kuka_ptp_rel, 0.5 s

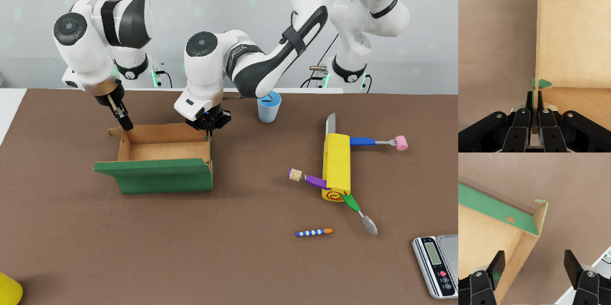R joints -34 -22 37 -138 18 109 54, 391 -335 139, -18 5 -98, -85 -51 13, 73. L joints -27 25 -32 -100 10 117 -64, 385 -98 77, -11 0 -99, 9 -100 -1, 6. Camera 1064 -33 896, -59 -1 -81, -1 100 0

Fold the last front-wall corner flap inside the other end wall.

R: PTP_REL {A1 0.03, A2 3.18, A3 1.75, A4 -2.62, A5 -3.90, A6 5.32, A7 -5.02}
R: GRIP(85.9)
L: PTP_REL {A1 -0.11, A2 0.00, A3 0.07, A4 0.01, A5 0.00, A6 0.00, A7 0.00}
L: GRIP(0.3)
